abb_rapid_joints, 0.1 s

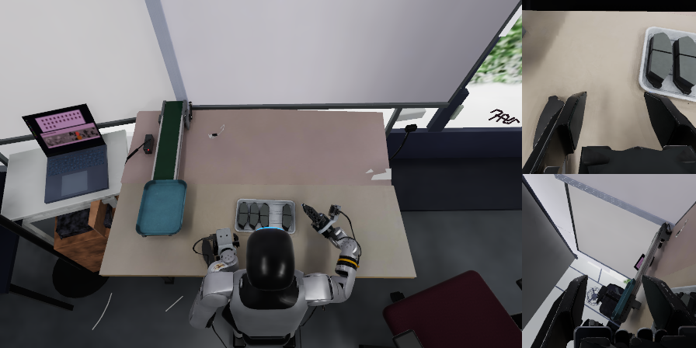R joints -13 -34 -20 15 90 56 45, 309 -136 164, 62 69 37, 50 2 -86, 55. L joints 9 20 -15 -53 -49 51 59, 231 154 62, 80 19 -56, 21 -98 -2, 59. Camera -193 7 1189, 53 1 -85, 2 -100 -1
T_ROB_R: MoveAbsJ [-12.9,-34.2,-19.8,14.9,89.8,55.6,44.5], vmax, fine, tool0;
T_ROB_R: g_MoveTo 55.2;
T_ROB_L: MoveAbsJ [8.8,20.3,-14.7,-52.6,-48.9,51.4,58.7], vmax, fine, tool0;
T_ROB_L: g_MoveTo 59.3;

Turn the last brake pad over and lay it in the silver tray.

T_ROB_R: g_MoveTo 55.8;
T_ROB_L: MoveAbsJ [21.3,25.8,-9.1,-55.0,-44.3,40.0,49.4], vmax, fine, tool0;
T_ROB_L: g_MoveTo 59.6;
